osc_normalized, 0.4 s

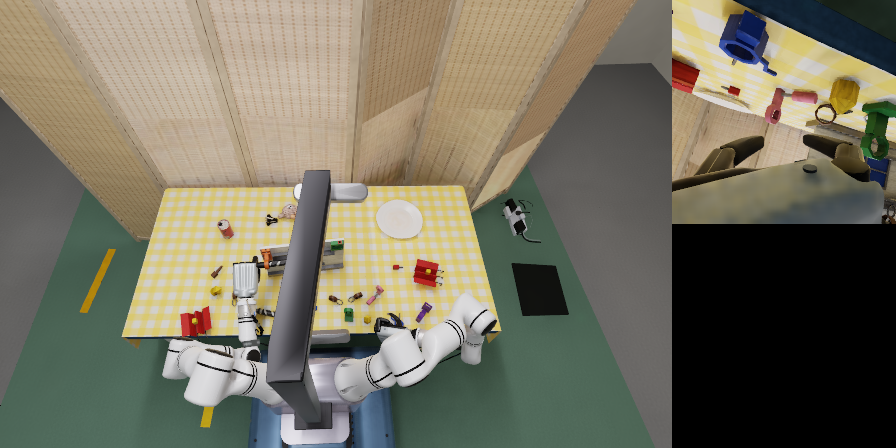R 235 -251 82, 88 8 -47, -23 93 -29, 36, tips -7 71 134, -6 128 141, -14 89 85, -32 88 81, -51 93 79. L 406 200 195, 72 -29 -63, 68 6 74, 22, tips 13 74 133, 16 120 139, 20 86 84, 37 87 77, 56 94 73. Camera -163 -44 1365, 53 -3 -85, -5 -100 1

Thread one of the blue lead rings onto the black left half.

[-0.109, -0.183, -0.101, 0.084, 0.172, -0.221, 0.35, 0.000, 0.000, 0.000, 0.000, 0.000, 0.000, 0.000, 0.000, 0.000, 0.000, 0.000, 0.000, 0.000, 0.000, 0.000, 0.000, 0.000, 0.000, 0.000, 0.000, 0.000, 1.00, 0.000, 0.000, 0.000, 0.000, 0.000, 0.000, 0.000, 0.000, 0.000, 0.000, 0.000, 0.000, 0.000, 0.000, 0.000]
